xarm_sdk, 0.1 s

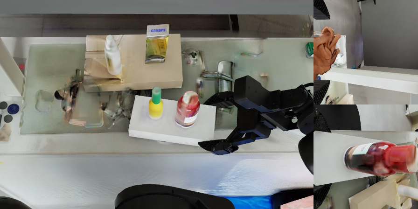R 313 -352 22, 11 69 -71, 99 -16 0, 85. L 260 222 164, 95 -15 -27, -15 -99 1, 105. Camera 5 -214 857, 40 -4 -92, -2 -100 3
right.set_servo_cartesian([313.0, -351.8, 21.7, 179.8, -44.7, 80.9])
right.set_gripper_position(683)
left.set_servo_cartesian([260.1, 221.7, 163.6, 177.7, -74.3, -6.3])
left.set_gripper_position(850)

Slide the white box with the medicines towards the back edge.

right.set_servo_cartesian([315.3, -381.8, 20.9, 179.8, -44.6, 80.8])
right.set_gripper_position(649)
